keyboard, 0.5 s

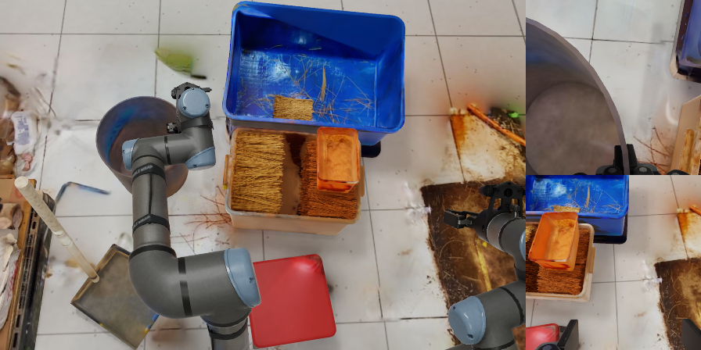R 549 1101 389, -2 86 52, 100 2 0, 88. L -143 1356 718, -14 96 24, 98 10 18, 7. Camera 1791, 6 92 39, 100 -6 0

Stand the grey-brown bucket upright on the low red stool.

L> d80 r42 s92 e4 x7
